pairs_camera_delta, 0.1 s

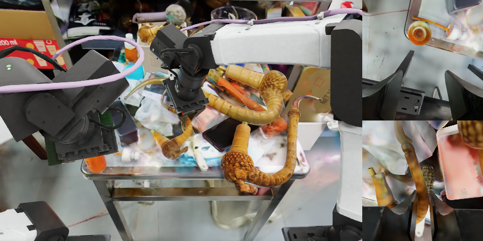R 11 -7 665, -16 36 92, 92 -29 27, 17. L -183 62 508, -19 15 97, 96 -18 21, 63. Camera 556, 3 -67 -74

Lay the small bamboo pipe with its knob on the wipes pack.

R: position x=+8 y=-39 z=-57 rotation rx=+1.3 ry=-1.0 rz=+1.0 grip=-17 | L: position x=+0 y=+0 z=+0 grip=+1
